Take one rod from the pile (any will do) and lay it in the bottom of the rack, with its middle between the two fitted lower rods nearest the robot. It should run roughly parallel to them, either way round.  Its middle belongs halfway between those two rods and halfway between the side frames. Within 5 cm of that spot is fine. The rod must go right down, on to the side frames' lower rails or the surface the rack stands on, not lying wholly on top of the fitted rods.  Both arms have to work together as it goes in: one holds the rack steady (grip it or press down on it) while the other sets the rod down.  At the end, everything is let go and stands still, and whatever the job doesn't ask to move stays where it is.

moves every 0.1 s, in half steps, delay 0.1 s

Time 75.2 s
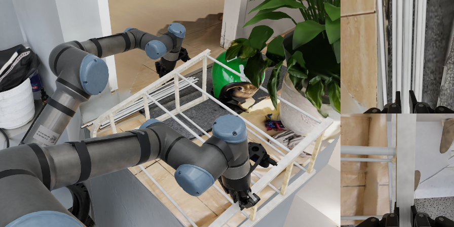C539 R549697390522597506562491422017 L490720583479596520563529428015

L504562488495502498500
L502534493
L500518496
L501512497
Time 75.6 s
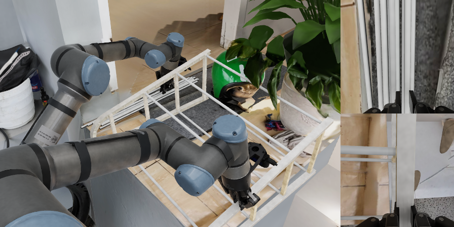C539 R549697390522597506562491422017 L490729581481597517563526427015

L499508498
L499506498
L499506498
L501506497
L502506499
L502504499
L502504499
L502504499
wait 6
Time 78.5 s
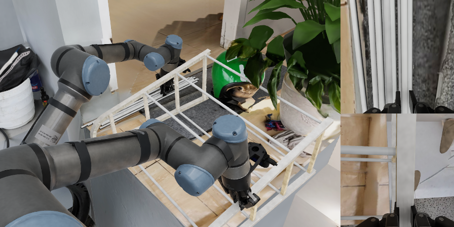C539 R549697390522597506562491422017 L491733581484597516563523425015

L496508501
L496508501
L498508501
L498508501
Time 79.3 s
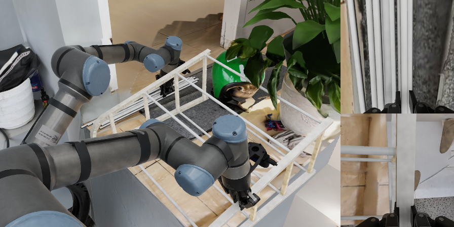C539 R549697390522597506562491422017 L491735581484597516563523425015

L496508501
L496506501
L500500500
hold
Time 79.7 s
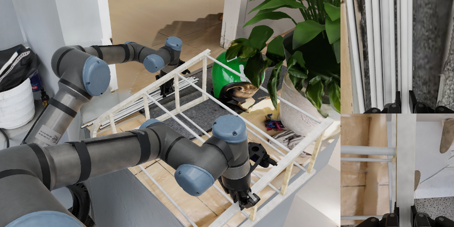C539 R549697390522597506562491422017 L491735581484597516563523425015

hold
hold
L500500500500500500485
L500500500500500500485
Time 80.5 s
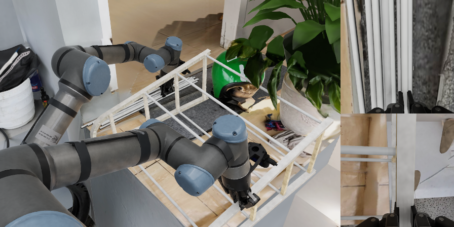C539 R549697390522597506562491422017 L491735581484597516563523425008

L500500500500500500492
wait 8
L498490501
L498478501
L498452501503498501492
L497428499503496503492
L493386498507488506492
L488354496508482510492
L481330490509478507492
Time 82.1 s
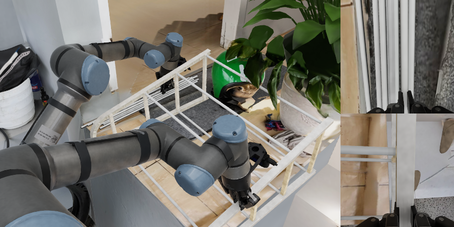C539 R549697390522597506562491422017 L490728581482597517564524427008

L484360491508482505492
L479350484508484503492
L484348465511488500492
L488336447512492498492
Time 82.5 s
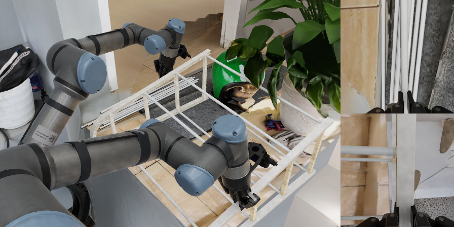C539 R549697390522597506562491422017 L488711580478596518569528433008

L492368452509496496492
L500368434511500496492
L506368421513504495492
L514360403515506494492
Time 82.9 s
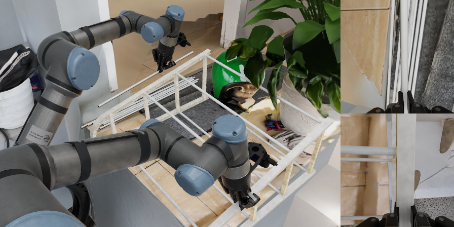C539 R549697390522597506562491422017 L488694574479595522570530436008

L519352388517508494492
L515384411515506494492
L516392413515506494492
L516398414513506495492
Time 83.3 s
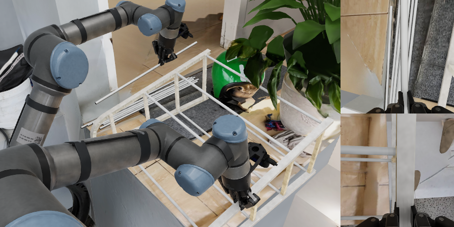C539 R549697390522597506562491422017 L490678562482594528569533436008

L511422434511504496492
L507442452507502497492
L504464473
L501480487
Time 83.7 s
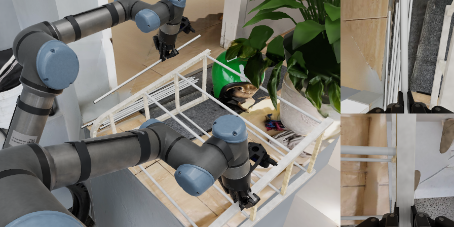C539 R549697390522597506562491422017 L491669554484593533569534436008

L500488494
L499492496
L499494496
L499494498
L499494498
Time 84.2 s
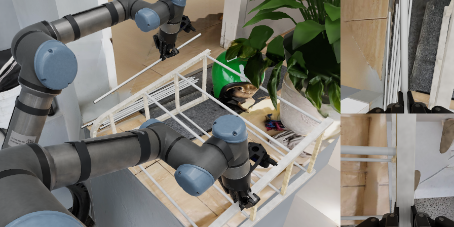C539 R549697390522597506562491422017 L492668553484593533569535436008

L497496499
L497496499
L497496499
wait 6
L502500499
L506502489501496497492
L512502476502492495492
L520504458505486492492
L528504438506480489492
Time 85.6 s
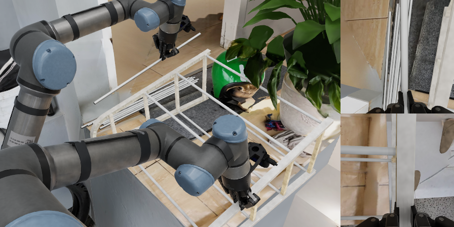C539 R549697390522597506562491422017 L492667551484593534570534438008

L533506419509474484492
L537508402510468481492
L539508384511462479492
L540510371511456474492
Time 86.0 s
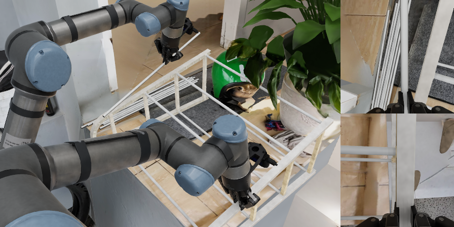C539 R549697390522597506562491422017 L495668543486593535578532446008

L539512356513452472492
L537516344512450470492
L533518335513446467492
L526520329512444465492
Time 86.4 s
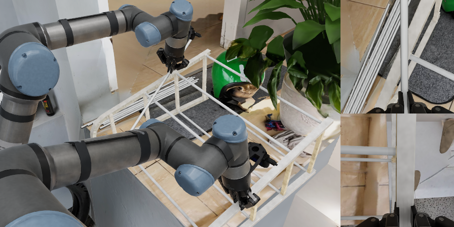C539 R549697390522597506562491422017 L500669526489592537590525464008

L520522323512442463492
L513522322511442462492
L506524320508442460492
L498526321508442460492
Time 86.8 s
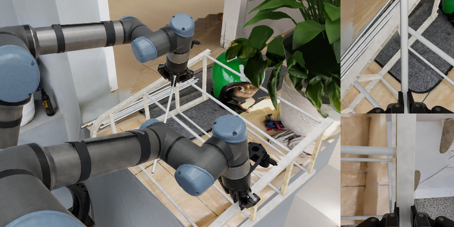C539 R549697390522597506562491422017 L503671505494591540598512487008

L490528324506442461492
L484528330505444462492
L478528337505446462492
L473528347503450463492
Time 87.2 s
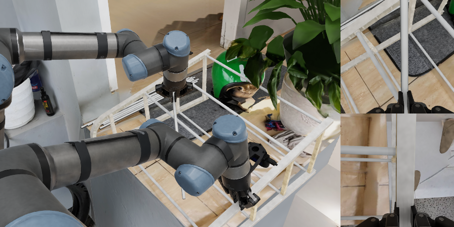C539 R549697390522597506562491422017 L502675482499591542599494514008

L471528359502452465492
L469526370500456468492
L469524386499460470492
L470522400500464472492
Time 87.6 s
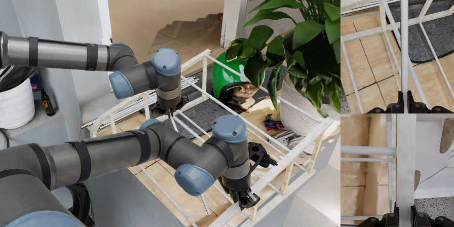C539 R549697390522597506562491422017 L499678467503590543593482531008

L472520416500470477492
L477516434499476481492
L484512453499484487492
L490508469499490492492
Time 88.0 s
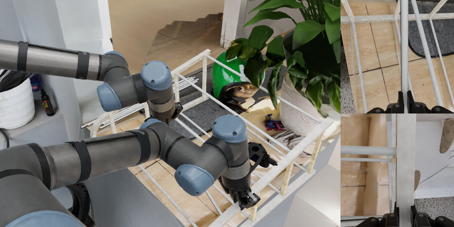C539 R549697390522597506562491422017 L495680456507590544585472544008

L495506482500494496492
L498504490
L500502496
hold
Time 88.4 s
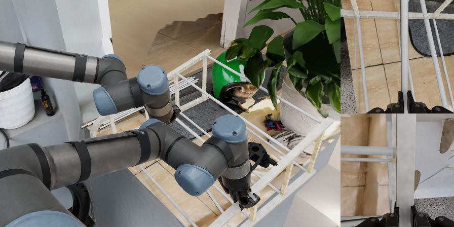C539 R549697390522597506562491422017 L494681454508589544584470546008

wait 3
L503512501497500499492
L511540506494500496492
L520582512487498494492
L529630521481496490492
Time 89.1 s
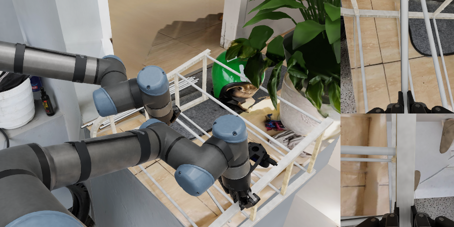C539 R549697390522597506562491422017 L495682454508590543583470546008

L533670526475496484492
L533700530469496480492
L527716530467496476492
L518716530467496474492
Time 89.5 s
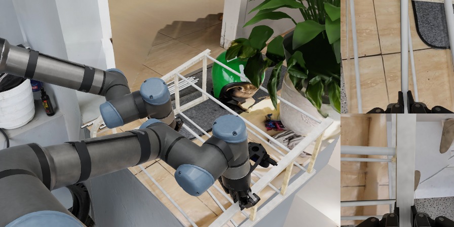C539 R549697390522597506562491422017 L499700456513593535581470550008

L507704525467496474492
L499680520471498475492
L492648514475498480492
L490608508481500484492
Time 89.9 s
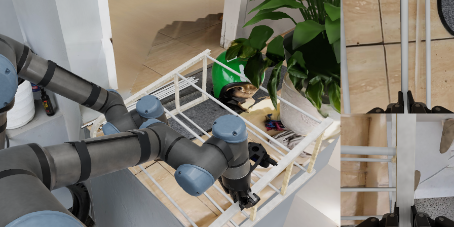C539 R549697390522597506562491422017 L500724460523595523577468556008

L491570505488500490492
L494540502493500494492
L496522501
L498512501
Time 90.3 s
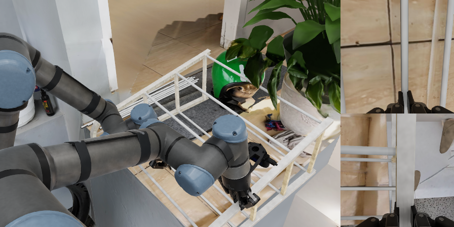C539 R549697390522597506562491422017 L500735460528595517575468558008

L498506501
L498504501
hold
hold
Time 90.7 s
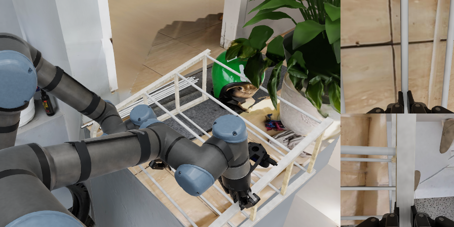C539 R549697390522597506562491422017 L499735461528594517575468558008

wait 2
L498504501
L498506501
L499506503
L499506503
L497506503
L497506503
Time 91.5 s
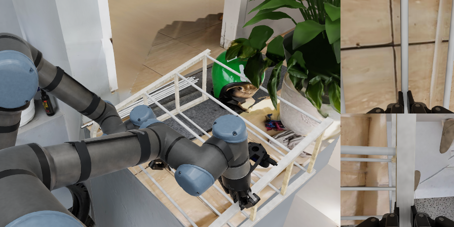C539 R549697390522597506562491422017 L499736461528595516575468558008

L497506503
L497506503
L497506503
L497508503
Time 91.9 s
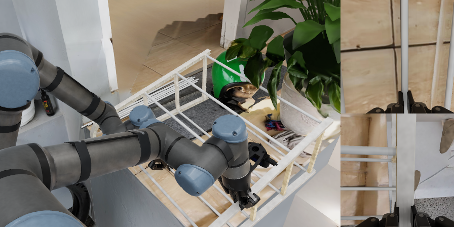C539 R549697390522597506562491422017 L499737461528595516575468558008

L497508503
L499506503
L499506503
L501506502
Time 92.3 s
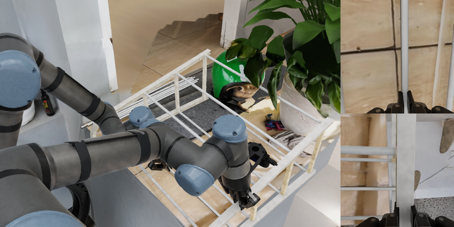C539 R549697390522597506562491422017 L498738462528595516575468558008

L500506500
L500508500
L500508500
L500508500
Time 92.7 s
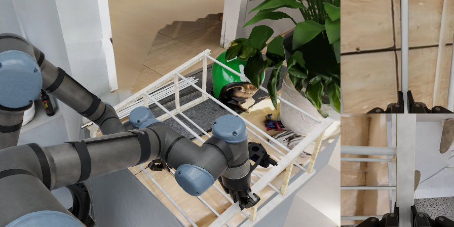C539 R549697390522597506562491422017 L498738462528594517575467558008

L500500500
hold
L500498500
L499496498
L499494498
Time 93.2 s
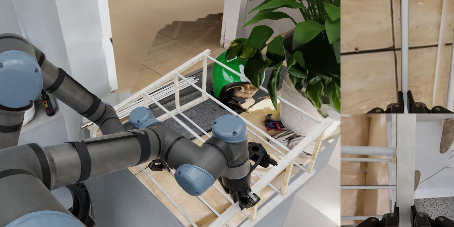C539 R549697390522597506562491422017 L499738462529594517575467558008

L500492500
L500490500
L503490501
L503492501
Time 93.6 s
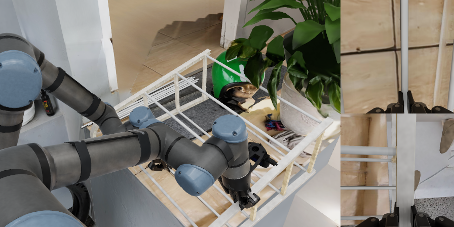C539 R549697390522597506562491422017 L498738462528595516575468558008

L503492501
L503494501
L503494501
L503494501501500497522
L503494501501500497522
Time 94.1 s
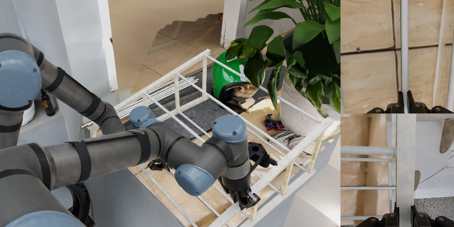C539 R549697390522597506562491422017 L498738462528595516575468558008

L503494501501500497522
L500494500500500500522
L490474497500500500519
L483452496
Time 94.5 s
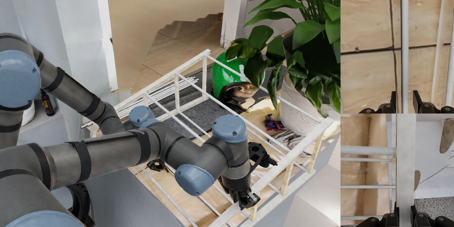C539 R549697390522597506562491422017 L499737462529594517574467558028

L462414495503498503500
L445382497508496505500
L426358503515494511500
L414342510519492516500
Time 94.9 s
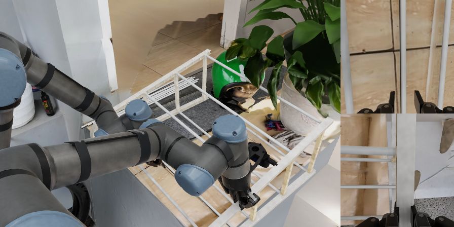C539 R549697390522597506562491422017 L494726462527594519574467558030

L430376508516492513500
L431384509517492515500
L436388512518492514500
L450416510515494511500
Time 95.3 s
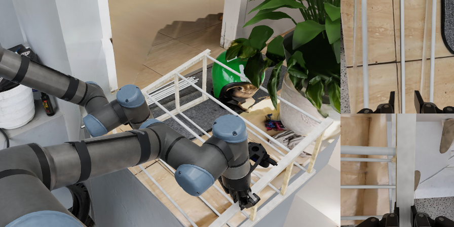C539 R549697390522597506562491422017 L486712463521594526575467558030

L466440507509496507500
L480464503506498504500
L490480502
L496490501
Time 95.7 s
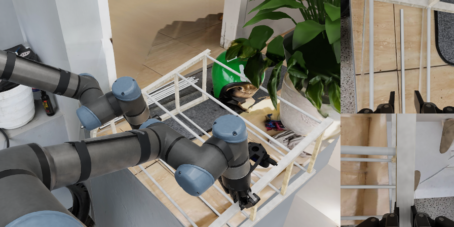C539 R549697390522597506562491422017 L481704464517594530575467558030

L498494501
hold
hold
hold
R500500500500500500536
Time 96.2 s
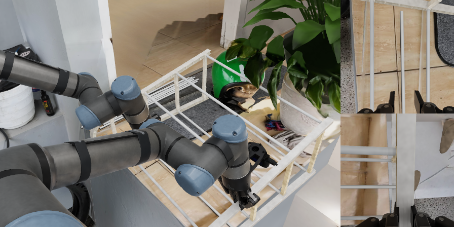C539 R549697390522597506562491422017 L481703464517594531575467558030

R500500500500500500536
R500500500500500500536
R500498500500500500536
R498480501500500500527
